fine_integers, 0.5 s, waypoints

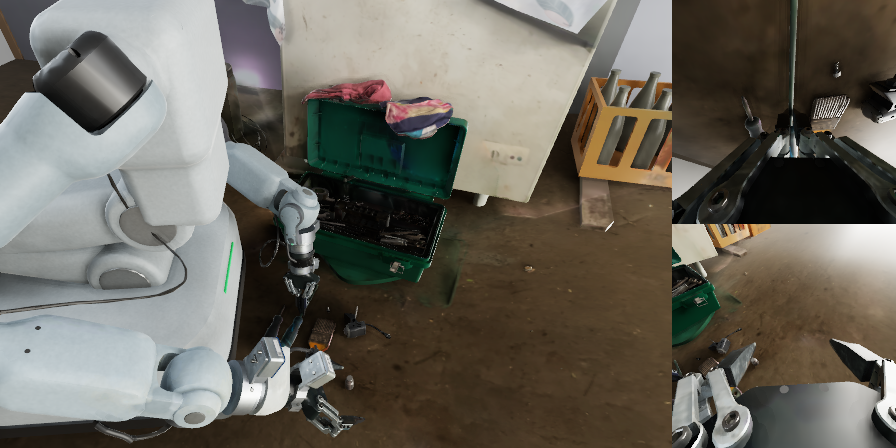R 293 -335 223, 78 20 -60, 25 -97 1, 101. L 199 -3 27, -3 -32 -95, 93 -36 9, 6. Camera 232 -705 953, 6 75 -66, 100 -8 0
29254,-33548,22300,-26952,-3569,-13516,10140,19924,-341,2750,23775,16117,-3077,566

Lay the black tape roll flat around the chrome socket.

29254,-33549,22300,-26952,-3569,-13516,10140,19809,-463,1989,23809,16145,-3119,2220
